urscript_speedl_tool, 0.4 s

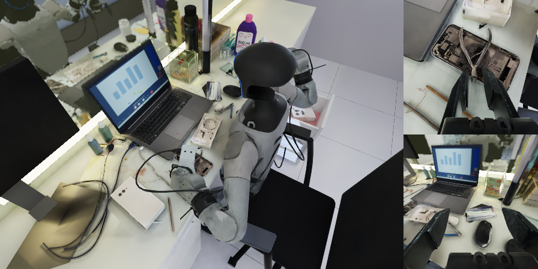R 174 535 764, -94 29 15, 17 5 98, 82. L -40 703 381, 12 75 65, 99 -2 -15, 19. Camera 724, 0 80 60, 100 0 0

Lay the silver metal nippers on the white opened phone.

speedl(in_tool([0.000, 0.000, 0.000, 0.00, 0.00, 0.00]), a=5) # right
rq_move(0) # right
speedl(in_tool([0.025, 0.000, -0.028, 0.00, 0.00, 0.00]), a=5) # left
rq_move(188) # left
